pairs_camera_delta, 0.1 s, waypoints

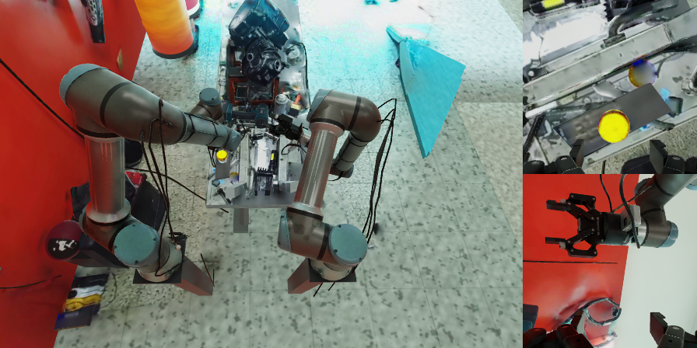R 25 -250 1242, -89 -40 -22, 37 -35 -86, 72. L -191 -138 1260, -2 47 88, -41 80 -44, 71. Camera 1203, 2 -47 -88

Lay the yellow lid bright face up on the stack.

R: position x=+0 y=+0 z=+0 rotation rx=-0.1 ry=-0.2 rz=-0.1 grip=+1 | L: position x=+0 y=+2 z=+1 rotation rx=-0.3 ry=+0.5 rz=-0.4 grip=+1
